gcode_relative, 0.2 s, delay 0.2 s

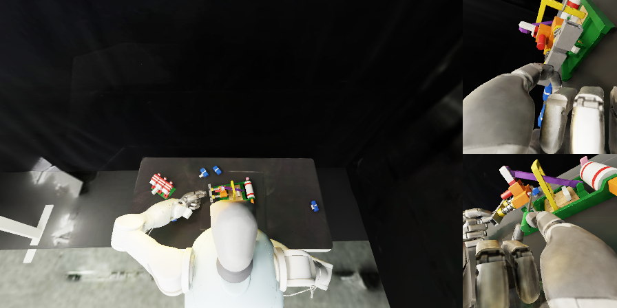R 336 -2 69, 96 21 18, 16 -95 25, 11, tips -33 -86 198, -30 -101 197, -18 -76 102, 2 -77 94, 20 -85 82. L 449 147 74, 15 -99 1, 45 6 -89, 0, tips -38 96 187, -39 101 188, -20 77 100, 0 79 94, 18 86 83. Camera -91 25 1366, 54 -2 -84, -2 -100 1

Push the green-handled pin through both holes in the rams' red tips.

T1 G91 G1 X0.0 Y0.0 Z0.0 A0.0 B0.0 C0.0 S0.0
T2 G91 G1 X0.3 Y-4.2 Z0.1
